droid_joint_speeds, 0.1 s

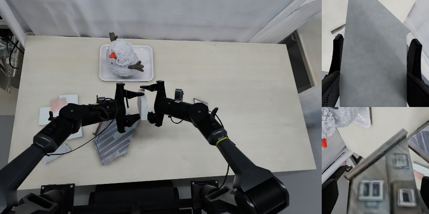R joints 23 96 -58 75 34 39, 355 -29 209, 37 73 -58, -84 -1 -55, 91. L joints -28 94 -57 -86 37 -35, 325 -8 246, 31 -83 -47, 84 1 54, 71. Camera 154 -1 871, 25 -13 -96, -1 -99 13

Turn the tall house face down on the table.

[0.00, 0.00, 0.00, 0.00, 0.00, 0.00, 0.08, 0.00, 0.00, 0.00, 0.00, 0.00, 0.00, 0.69]
